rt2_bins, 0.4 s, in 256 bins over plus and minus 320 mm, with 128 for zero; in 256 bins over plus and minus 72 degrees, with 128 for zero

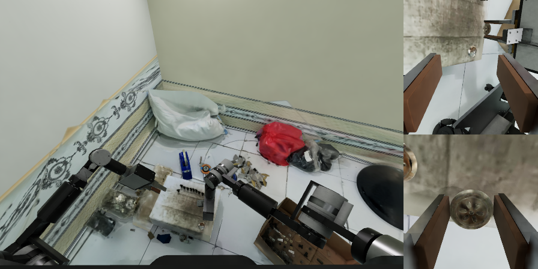R 475 -27 138, -1 1 -100, 99 -11 -1, 30. L 514 185 285, -10 -70 -71, -11 -70 71, 38. Base. Camera 134 -1 1072, 67 1 -75, 0 -100 -1

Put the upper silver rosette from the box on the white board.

0 127 131 129 128 128 128 163 128 128 128 128 128 128 122 128 128 128
